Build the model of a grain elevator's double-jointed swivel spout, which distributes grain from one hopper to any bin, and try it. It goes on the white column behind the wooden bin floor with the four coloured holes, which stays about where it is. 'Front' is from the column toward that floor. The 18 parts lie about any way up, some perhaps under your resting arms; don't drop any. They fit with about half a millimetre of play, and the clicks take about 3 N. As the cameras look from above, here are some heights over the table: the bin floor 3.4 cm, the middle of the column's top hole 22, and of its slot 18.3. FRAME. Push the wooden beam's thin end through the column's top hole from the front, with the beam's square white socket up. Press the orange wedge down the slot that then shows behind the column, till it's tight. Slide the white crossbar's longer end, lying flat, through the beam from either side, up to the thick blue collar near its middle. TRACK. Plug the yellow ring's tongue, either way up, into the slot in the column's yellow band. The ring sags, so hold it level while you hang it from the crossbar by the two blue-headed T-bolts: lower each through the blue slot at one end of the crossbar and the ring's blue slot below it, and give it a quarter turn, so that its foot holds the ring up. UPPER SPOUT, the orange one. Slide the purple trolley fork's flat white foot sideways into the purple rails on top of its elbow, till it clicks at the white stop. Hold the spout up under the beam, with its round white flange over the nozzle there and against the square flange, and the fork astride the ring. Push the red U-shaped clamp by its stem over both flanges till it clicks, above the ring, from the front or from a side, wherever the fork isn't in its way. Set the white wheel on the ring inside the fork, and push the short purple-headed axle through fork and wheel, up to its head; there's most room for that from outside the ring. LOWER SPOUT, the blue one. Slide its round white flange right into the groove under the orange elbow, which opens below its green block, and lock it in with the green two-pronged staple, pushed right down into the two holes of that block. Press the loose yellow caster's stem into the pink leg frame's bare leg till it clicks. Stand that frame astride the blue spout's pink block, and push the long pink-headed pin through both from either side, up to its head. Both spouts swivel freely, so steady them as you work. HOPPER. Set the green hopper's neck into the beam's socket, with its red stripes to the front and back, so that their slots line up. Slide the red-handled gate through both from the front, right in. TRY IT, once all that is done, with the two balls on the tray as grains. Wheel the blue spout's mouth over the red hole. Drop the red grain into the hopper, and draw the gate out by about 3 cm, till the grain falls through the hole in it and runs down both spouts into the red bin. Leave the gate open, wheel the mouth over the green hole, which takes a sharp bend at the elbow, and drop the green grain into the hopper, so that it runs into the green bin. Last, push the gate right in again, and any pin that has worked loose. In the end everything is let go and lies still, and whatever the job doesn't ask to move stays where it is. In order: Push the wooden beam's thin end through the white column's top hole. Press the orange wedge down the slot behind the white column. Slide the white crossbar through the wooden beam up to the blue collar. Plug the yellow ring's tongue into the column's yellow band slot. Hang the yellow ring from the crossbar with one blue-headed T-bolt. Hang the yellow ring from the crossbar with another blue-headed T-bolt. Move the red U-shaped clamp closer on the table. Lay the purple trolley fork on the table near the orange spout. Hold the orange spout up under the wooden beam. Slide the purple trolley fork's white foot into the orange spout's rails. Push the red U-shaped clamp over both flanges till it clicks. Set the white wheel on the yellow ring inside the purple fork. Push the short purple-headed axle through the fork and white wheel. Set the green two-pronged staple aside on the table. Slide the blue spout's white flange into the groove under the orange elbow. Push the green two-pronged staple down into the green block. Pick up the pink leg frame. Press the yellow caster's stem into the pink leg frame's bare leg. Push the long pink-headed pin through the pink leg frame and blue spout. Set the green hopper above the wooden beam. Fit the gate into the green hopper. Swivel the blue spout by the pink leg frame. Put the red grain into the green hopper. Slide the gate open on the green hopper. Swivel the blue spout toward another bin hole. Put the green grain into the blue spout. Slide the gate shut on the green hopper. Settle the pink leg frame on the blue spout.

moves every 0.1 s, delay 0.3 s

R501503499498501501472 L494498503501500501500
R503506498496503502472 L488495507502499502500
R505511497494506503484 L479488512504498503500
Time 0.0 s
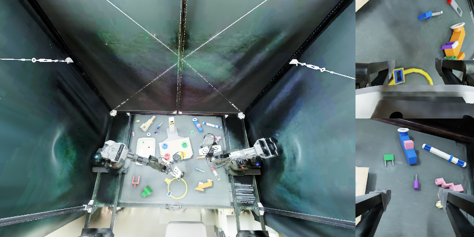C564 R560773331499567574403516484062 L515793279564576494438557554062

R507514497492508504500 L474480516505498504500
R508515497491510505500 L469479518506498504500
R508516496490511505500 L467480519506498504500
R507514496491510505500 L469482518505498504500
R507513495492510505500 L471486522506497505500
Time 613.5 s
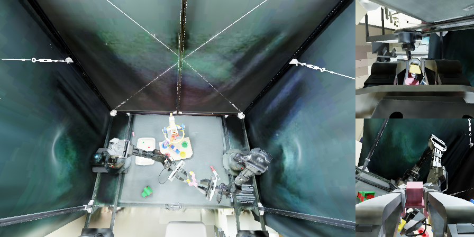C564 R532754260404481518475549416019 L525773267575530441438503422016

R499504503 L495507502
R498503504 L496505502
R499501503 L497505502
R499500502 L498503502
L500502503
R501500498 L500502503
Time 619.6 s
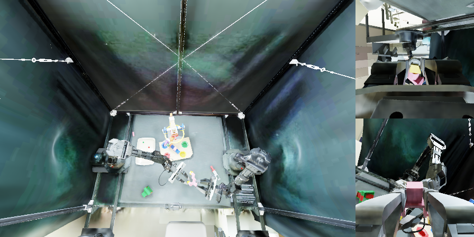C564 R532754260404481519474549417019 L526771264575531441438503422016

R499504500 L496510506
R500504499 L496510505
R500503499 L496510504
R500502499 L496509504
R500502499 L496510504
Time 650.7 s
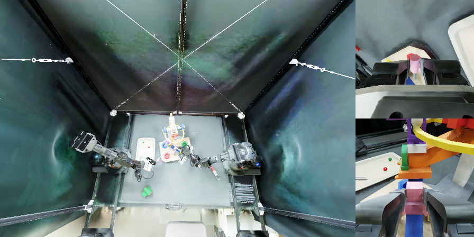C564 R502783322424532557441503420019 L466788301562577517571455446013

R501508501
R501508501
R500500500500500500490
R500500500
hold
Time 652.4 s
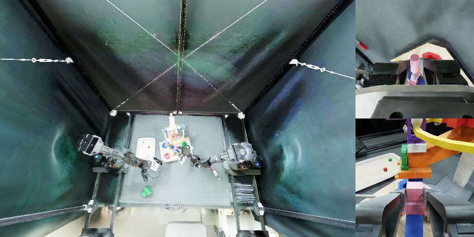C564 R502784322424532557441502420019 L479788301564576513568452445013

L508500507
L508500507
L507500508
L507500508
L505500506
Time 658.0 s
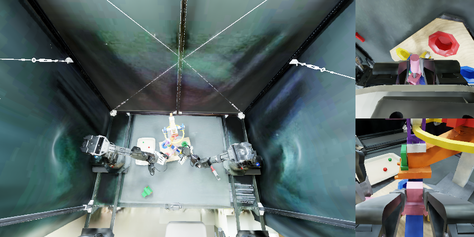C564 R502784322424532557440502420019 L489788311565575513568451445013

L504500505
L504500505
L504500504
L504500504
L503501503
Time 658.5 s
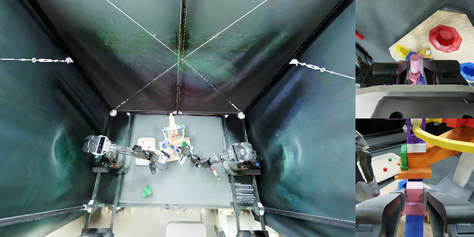C564 R502784322424532557440502420019 L491788313565575513568452445013

L503501503
L503500503
L503500504
L503500503
L503500503
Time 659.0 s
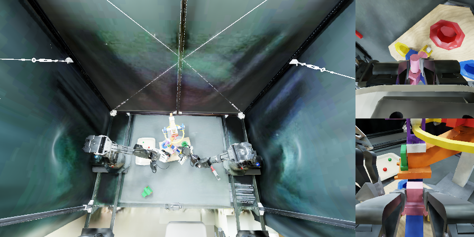C564 R502784322424532557440502420019 L493788314564575513568452445013

L503500503
L502500502
hold
hold
hold
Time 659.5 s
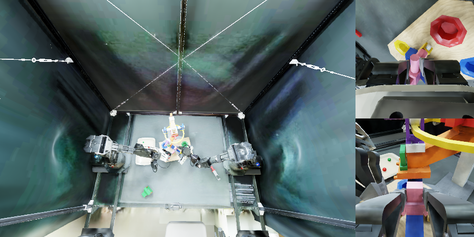C564 R502784322425532557440502420019 L494788316564575513568452445013

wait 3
L500499500500500500514
L499499499500500500510
L498500499500500500507
L497501496
L497501496
L497501495
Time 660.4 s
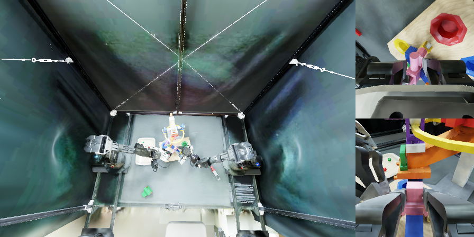C564 R502784322424532557440502420019 L494788317565575513568451445023

L497501495
L497501495
L497501496
L497501496
L498500496
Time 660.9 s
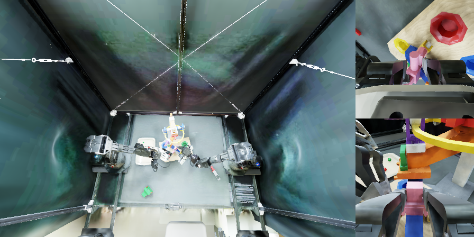C564 R502784322424532557440502420019 L494788317565575514568451445023

L499499497
hold
hold
hold
hold
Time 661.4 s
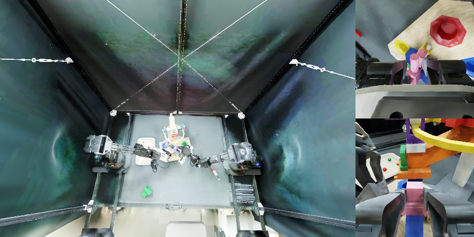C564 R502784322424532557440502420019 L493788316565575513568451445023

hold
R500499500500500500514
R500499500500500500514
R500498500500500500511
R499496500
R499497500
R500497500
R499497500
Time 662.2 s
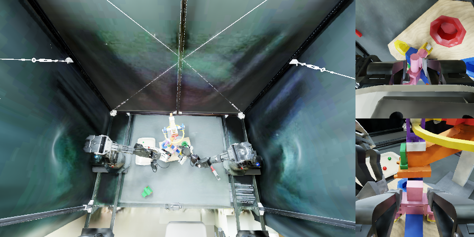C564 R502784322425533557440503420031 L493788316565575513568451445023

R499496500
R499497500
R499497500
R499497500
R499497500
R500497501
R499497500
R500497500
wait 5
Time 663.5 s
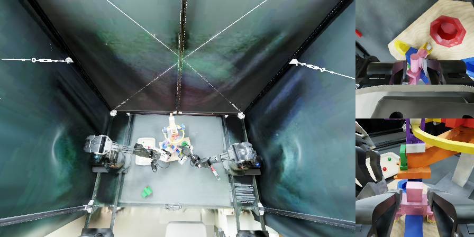C564 R502783322425532557440502420031 L493788316565575513568451445023

R505497497 L495495499
R510496492 L491490498
R518497487497498499500 L488488497497496501500
R524501485494496498500 L487491495494492502500
R519508485489494496500 L490497494492488503500
R513514487486493495500 L493501493490486504500
R508518487483492494500 L495502491489484504500
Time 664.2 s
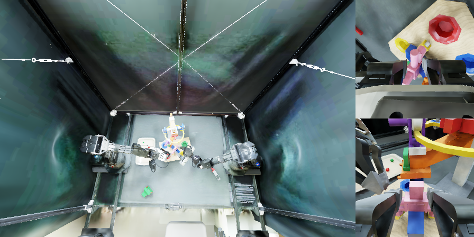C564 R505781319423533555442501419031 L490785315564576514569451447023

R508520489481492493500 L497501491488482504500
R509521489480493492500 L497501489488482504500
R510521488480493491500 L496502489488482505500
R513520487481493490500 L494504488489482506500
R516521487481493489500 L494505487489481506500
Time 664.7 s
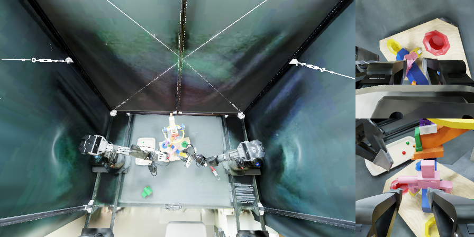C564 R509783311420548536451483414031 L485785312555582515582450473023

R520521487482494487500 L494506486489482506500
R523520488483495486500 L493506486489482506500
R526519489482496485500 L492507487490481507500
R529519490482497483500 L492507488490481507500
R533518491483498482500 L492508487491481507500
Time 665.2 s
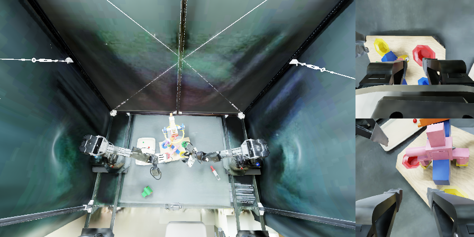C564 R514789304426567509457463418031 L481787306542589514589456510023

R536517492485498481500 L492508488491481507500
R539516493487499481500 L492509488491482507500
R542515494487500480500 L493509488491481507500
R544513496487501479500 L492510488492481508500
R544513496488502478500 L493510489492481508500
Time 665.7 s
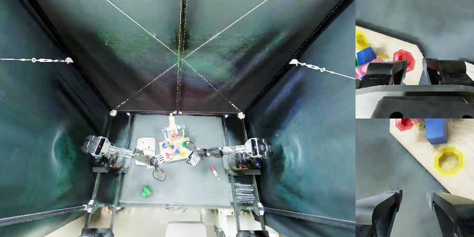C564 R525792299441580490451455426031 L476790301530595512586468539023

R531511498492502485500 L496507492495488505500
R527509497493501486500 L497506493496489504500
R527510496493502486500 L498506493496489505500
R526509497493503485500 L497506492496489505500
R519508499495502489500 L500504494497492503500
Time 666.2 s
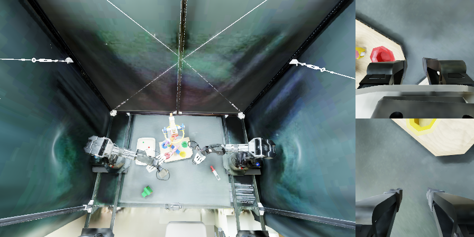C564 R540794297462590477440457433031 L472793297517598507576482563023

R516506499496502491500 L500504495497493503500
R514506499497502491500 L500503495498494503500
R513505499497503492500 L500503496498494503500
R511504499497502493500 L501502496498495502500
R510504499497502493500 L502502497498495502500
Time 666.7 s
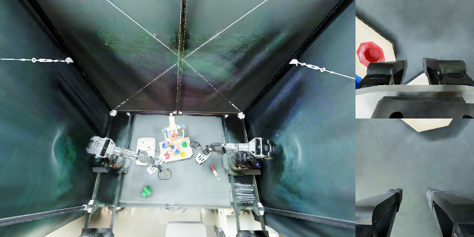C564 R547795296476593472433463436031 L470795295511599504567490573023

R510504499497502493500 L501502497498495502500
R509504499497502494500 L502502498499495502500
R508504500497502494500 L502502498499495502500
R505503500497502495500 L502502498499497501500
R503503500498502497500 L503501499
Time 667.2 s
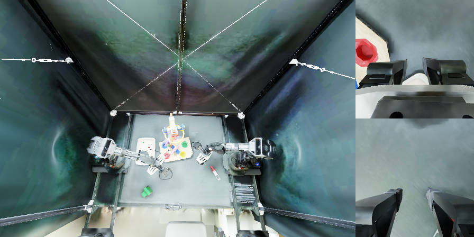C564 R552795296483594470429467438031 L468796293507600502562494578023

R501503501499502498500 L504501499
R500503500 L504501500
R501503500499502498500 L504500500
R501504500 L503500500
R501503500
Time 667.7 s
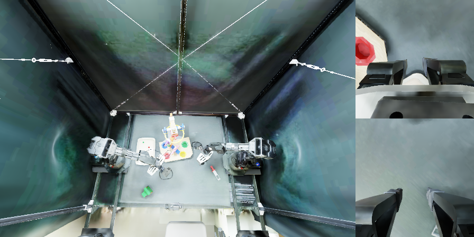C564 R553795296485594469428468439031 L468796293505600502560496580023

R501503500
hold
hold
hold
hold
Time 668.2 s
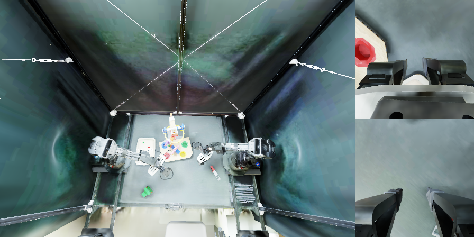C564 R553796296486594468426469440031 L469796293505600501560496580023

R510500498497501492500 L496503496498493504500
R522502496495503485500 L492505492496485507500
R525504495495504480500 L490505489495481509500
R524505493496504479500 L489505488495481510500
R522506493497503479500 L488505486495482510500
R522505493498503479500 L488504486495482511500
R519503494499502483500 L488502486495481511500
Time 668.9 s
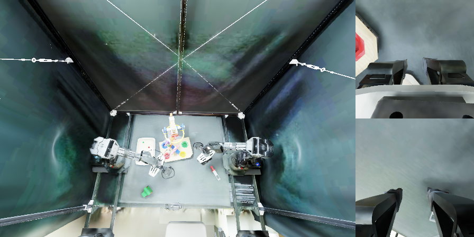C564 R559797294502593463418480446031 L467798289498600497545504589023

R515501495500500486500 L489502485496481512500
R509501496500499492500 L490501484496482512500
R505501497500498497500 L489501484496482512500
R503500498 L489499484496483512500
R502500498 L490498484497483513500
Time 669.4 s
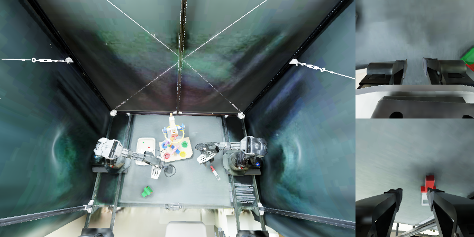C564 R566798293523589460413501451031 L463799283483598487515515598023

R502500498 L490498483497483513500
R502500498 L491497483497483513500
R503500498 L491496483497483514500
L492495483497483514500
L492494482498484515500
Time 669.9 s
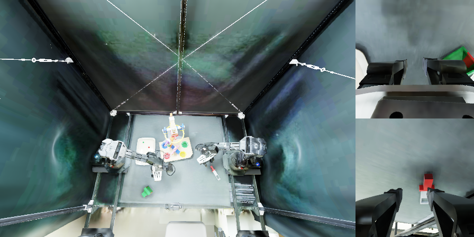C564 R567798292525588460413502450031 L459799275469592475480520596023

L493493482498484515500
L493493482498484515500
L494493484498486515500
L495494489498491511500
L497495490499492509500
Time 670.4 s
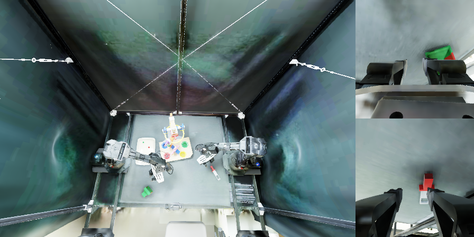C564 R567798292525588461414502450031 L457797267458583463452514586023

L497497491499492508500
L496498491499493508500
L496498492499494508500
L497498495499496506500
L497499495499496506500
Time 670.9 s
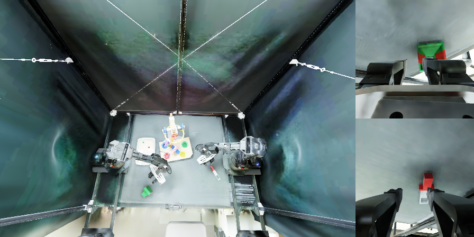C564 R567798292525588461414502450031 L457796263453576456438507578023

L497499494499495506500
L497499494500495506500
L498498497500497504500
L498498498
L496498499
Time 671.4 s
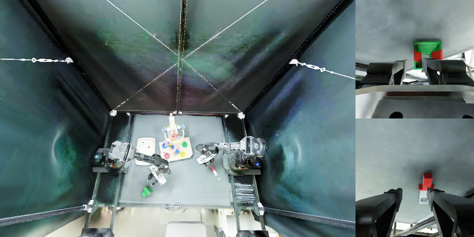C564 R567798292525588461414502450031 L456797261450572452433503574023

L497498499
L497498499
L497498499
L498499500
hold
hold
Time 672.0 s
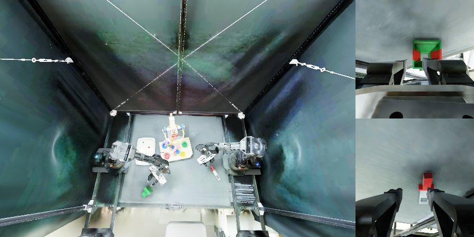C564 R567798292525588461414502450031 L456797260449571451431501573023

L496503497
L491508494
L489511492
L490511491
L490510492
L492509494
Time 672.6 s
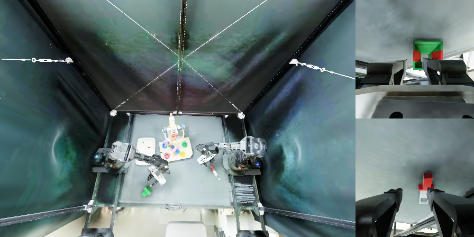C564 R567798292525588461414502450031 L455798260449571451430500572023

L492508495
L493508495
L493508495
L492509494
L493507495
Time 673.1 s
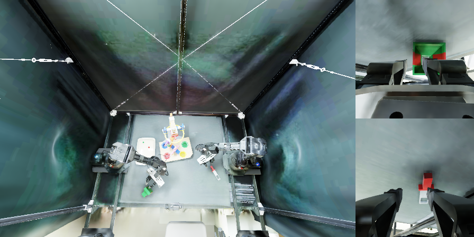C564 R567798292525588461414502450031 L453801257450571451430501572023

L495505497
L496504499
L496503499
L496503499
L497503499
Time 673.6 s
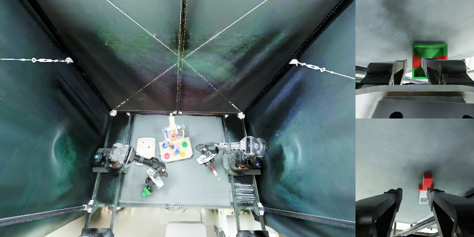C564 R567798292525588461414502450031 L451803256450571451430501572023

L497502499
hold
hold
hold
hold
L500500500500500500477
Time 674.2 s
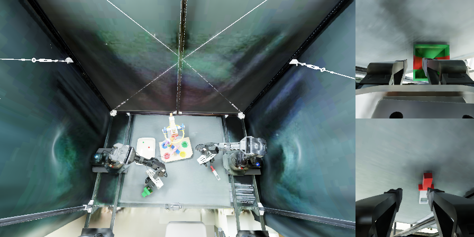C564 R567798292525588461414502450031 L451803255449571451431501572023

L499500500500500500477
L500500500500500500490
hold
hold
hold
hold
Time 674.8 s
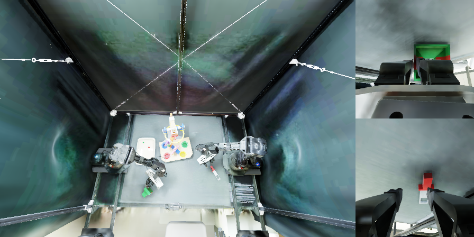C564 R567798292525588461414502450031 L450803255449571451431501573003

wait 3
L500494500
L500486500
L502474502500500498498
L506463503499501496498
L513456512497502491498
L519452521496502487498
L525450532496503483498
L528449538497503480498
L532453541498504479498
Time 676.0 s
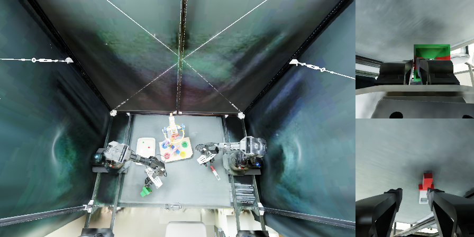C564 R567798292525588461414502450031 L450793257450572452434503575003

L535456542499504477498
L536457544501504476498
L535457545502504476498
L535458547503504476498
L535458549504504476498
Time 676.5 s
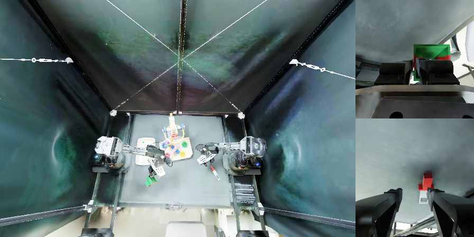C564 R567798292525588461414502450031 L461775274467582453443522579003

L532463544505503479498
L527467540505502482498
L524468535505502483498
L525464541507503481498
L527459548509503479498
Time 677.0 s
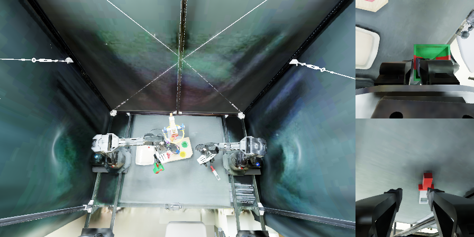C564 R567798292525588461414502450031 L474761292490591459457533584003

L526456554511503478498
L523455556512503478498
L521455557514502479498
L519454557515502480498
L516458551515501482498
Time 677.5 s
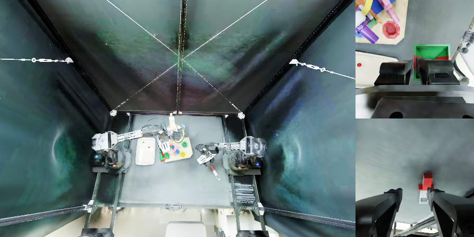C564 R567798292525588461414502450031 L484749313512595471473531591003

L513464546513500484498
L512467541512501486498
L514470542513500487498
L517475541514500487498
L517482538513499489498
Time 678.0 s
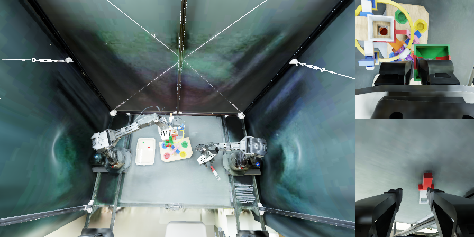C564 R567798292525588461414502450031 L489737331530595487481519596003

L512486527509499492498
L510489524507499493498
L511492522507500493498
L510492522507499493498
L509493520506499494498
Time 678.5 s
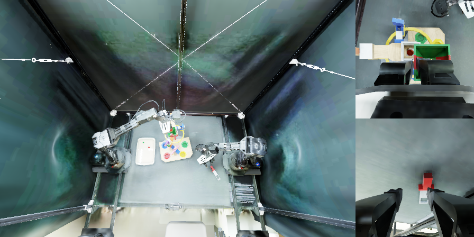C564 R567798292525588461414502450031 L495732345542591502484506598003

L506493515505499495498
L504498510503499497498
L501500508502499497498
L501503507
L500503506
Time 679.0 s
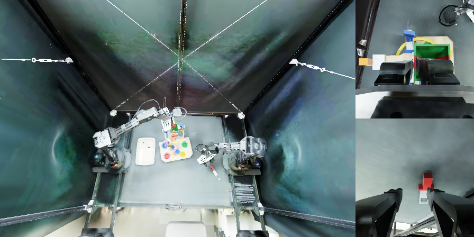C564 R567798292525588461414502450031 L498732350546588507484500599003

L500500506
L499496505502499497498
L499494506502499497498
L499495505
L498494504
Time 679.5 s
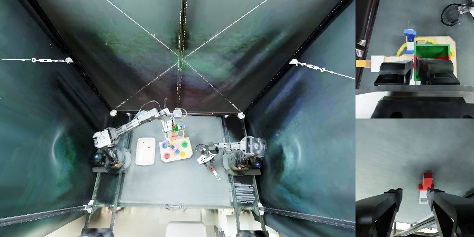C564 R567798292525588461414502450031 L498736350547588508484500599003

L498494504
L499494504
L499494505
L498495504
L498495503
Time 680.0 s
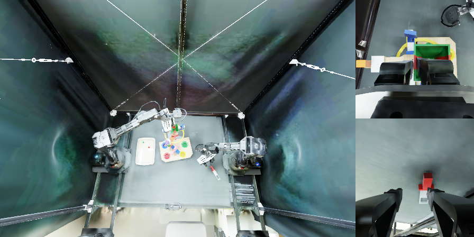C564 R567798292525588461414502450031 L499736350547588508484500599003

L500495500
L500496499
L501497498
L501497499
L501498499
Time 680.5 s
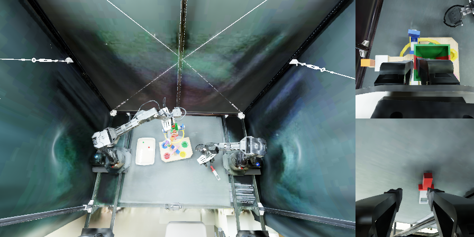C564 R567798292525588461414502450031 L498735352547588510483499598003

L501498499
L501499499
L501498499
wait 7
L501500500501500502498
L502499500502500503498
L502502500501501503498
L503506500500501503498
